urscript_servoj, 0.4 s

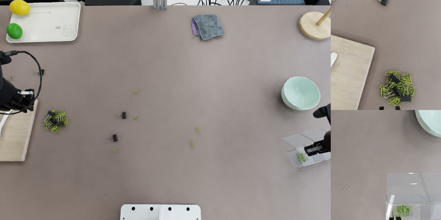R joints 35 -110 121 -63 114 49, 287 -475 107, 0 0 -100, 26 -97 0, 7. L joints -48 -94 -114 -97 -121 -68, 422 427 143, 0 0 -100, 25 -97 0, 18. Camera 181 -11 785, 34 -1 -94, -1 -100 1
servoj([0.6106, -1.9173, 2.1176, -1.0914, 1.9861, 0.8597]) # right
rq_move(234) # right
servoj([-0.8305, -1.6424, -1.9834, -1.6959, -2.1179, -1.1922]) # left
rq_move(202) # left

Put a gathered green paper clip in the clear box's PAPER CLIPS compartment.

servoj([0.5314, -1.9478, 1.9503, -0.8700, 1.9354, 0.9273]) # right
rq_move(236) # right
rq_move(204) # left
